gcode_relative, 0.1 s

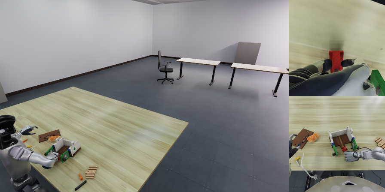R 188 -55 35, 24 8 -97, -28 96 1, 12, tips -6 82 131, -3 108 130, -12 81 87, -26 81 86, -39 85 77. L 239 247 216, 76 -24 -60, 64 16 75, 41, tips 0 71 135, 0 126 135, 12 82 88, 27 82 88, 40 85 79. Camera -206 -1270 1109, 76 50 -41, 55 -84 0

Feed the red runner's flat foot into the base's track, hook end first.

T1 G91 G1 X1.8 Y0.5 Z-1.9 A0.0 B0.0 C0.0 S0.0
T2 G91 G1 X0.0 Y0.0 Z0.0 A0.0 B0.0 C0.0 S44.6
